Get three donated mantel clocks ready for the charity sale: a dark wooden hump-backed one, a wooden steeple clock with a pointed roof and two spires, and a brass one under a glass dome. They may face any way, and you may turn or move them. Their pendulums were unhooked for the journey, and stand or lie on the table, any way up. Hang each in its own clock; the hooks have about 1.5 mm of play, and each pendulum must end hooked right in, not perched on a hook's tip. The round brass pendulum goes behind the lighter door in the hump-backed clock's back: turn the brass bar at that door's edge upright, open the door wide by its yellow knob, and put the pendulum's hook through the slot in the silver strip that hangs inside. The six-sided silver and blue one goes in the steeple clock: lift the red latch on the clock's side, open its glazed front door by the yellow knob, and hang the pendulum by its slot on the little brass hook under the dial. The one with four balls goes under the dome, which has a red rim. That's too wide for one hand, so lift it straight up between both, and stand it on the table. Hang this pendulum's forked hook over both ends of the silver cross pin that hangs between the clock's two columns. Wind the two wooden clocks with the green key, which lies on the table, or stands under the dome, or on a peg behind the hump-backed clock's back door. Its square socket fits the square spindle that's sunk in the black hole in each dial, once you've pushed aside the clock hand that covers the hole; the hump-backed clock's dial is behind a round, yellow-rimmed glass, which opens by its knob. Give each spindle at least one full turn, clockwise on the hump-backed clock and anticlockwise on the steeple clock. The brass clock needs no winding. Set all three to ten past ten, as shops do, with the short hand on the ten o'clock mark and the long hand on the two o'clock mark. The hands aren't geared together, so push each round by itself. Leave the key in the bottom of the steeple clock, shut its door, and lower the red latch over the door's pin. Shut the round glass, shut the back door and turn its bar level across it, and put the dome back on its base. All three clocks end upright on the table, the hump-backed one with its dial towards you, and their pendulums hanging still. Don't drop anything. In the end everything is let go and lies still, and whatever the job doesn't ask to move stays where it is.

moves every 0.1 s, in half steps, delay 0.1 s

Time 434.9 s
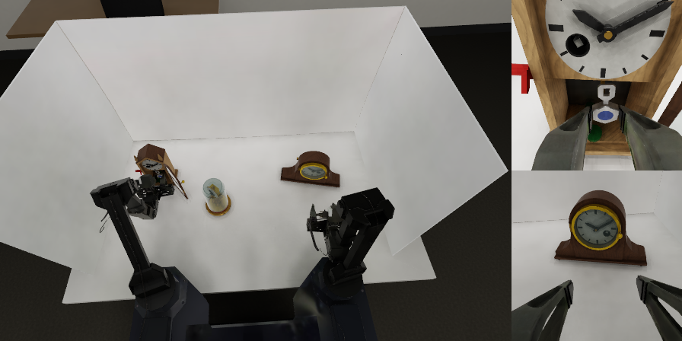C558 R556733363495533594600497506066 L391759408496524597600497504027

L496500487
L494500491
L492500491
L492500491
L493498493
L493498495
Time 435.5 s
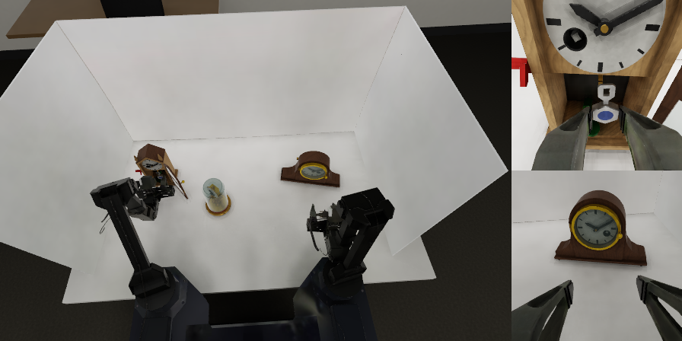C558 R556733363495533594600497506066 L391760407497525597600497504027

L494496499
L494494499
L498494500
hold
L500496502
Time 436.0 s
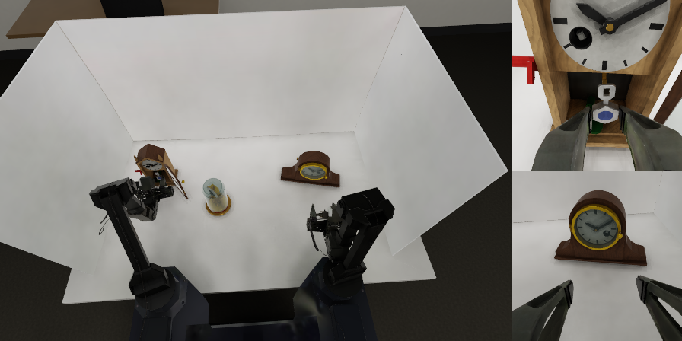C558 R556733363495533594600497506066 L390760406496525597600498505027

hold
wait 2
L501500504502502498490
L499500508501502496490
L499502506
L495502507
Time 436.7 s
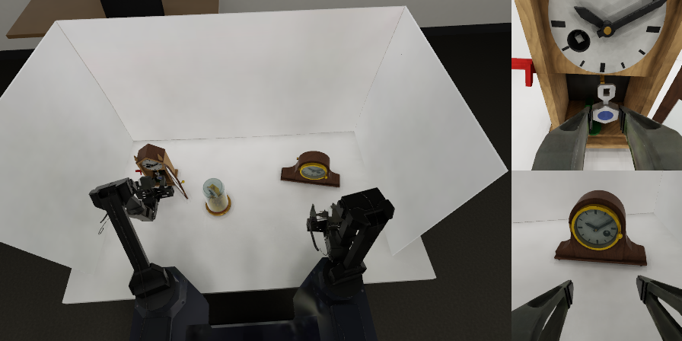C558 R556733363495533594600497506066 L391759407497524597600497504027

L497502509
L495502509
L497502509
L497502509
L497502507
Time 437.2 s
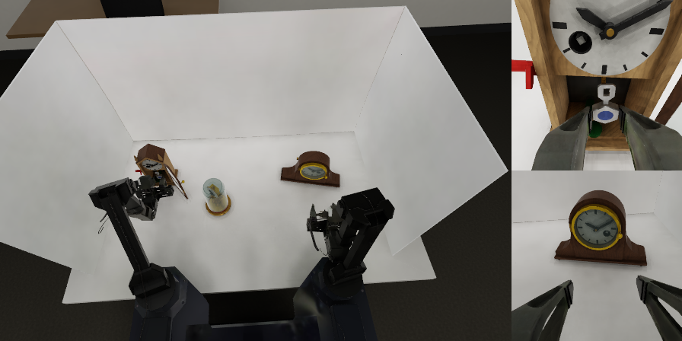C558 R556733363495533594600497506066 L390759407497525597600497504027

L499502506
L499502506
L499502504
L500504502
L500506502
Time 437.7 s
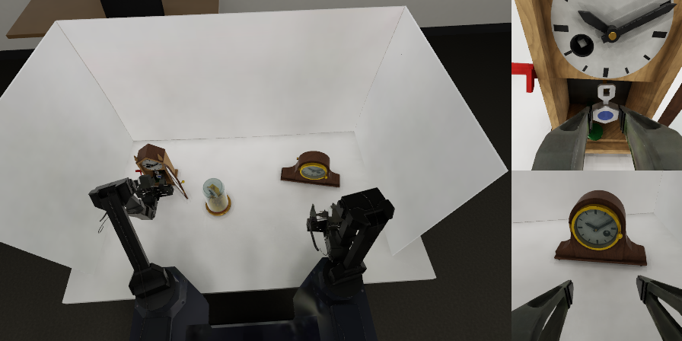C558 R556733363495533594600497506066 L390759408497524597600496504027

L500504502
L502506500
L502506498
L502506498
hold
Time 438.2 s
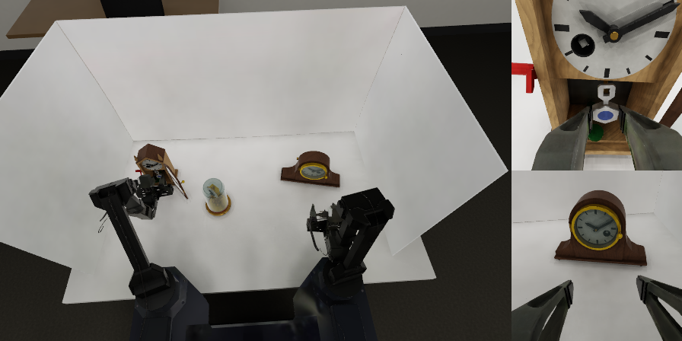C558 R556733363495533594600497506066 L390759408497524597600496504027

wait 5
L500500502
L499500504
hold
L503500504
L503502504
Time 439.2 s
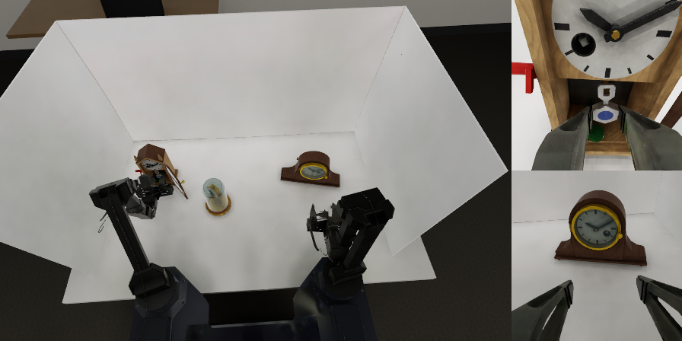C558 R556733363495533594600497506066 L390759409497524597600496504027

L501500504
L503500504
L505500503
L505500503
L503500506
L501500506
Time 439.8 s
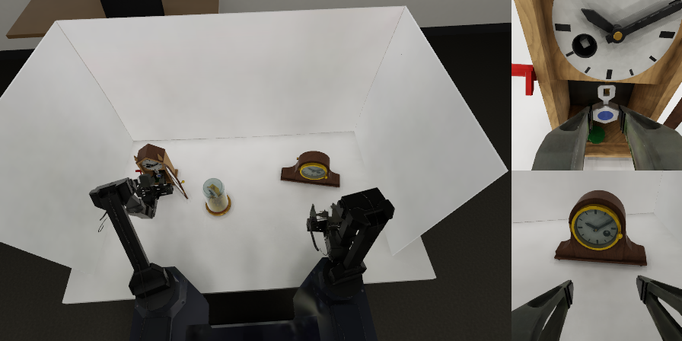C558 R556733363495533594600497506066 L389759409497524597600496504027

L503500504
L503500504
L503498504
L503498504
L503498504
L503496504
L505498503
hold
L504498501
hold
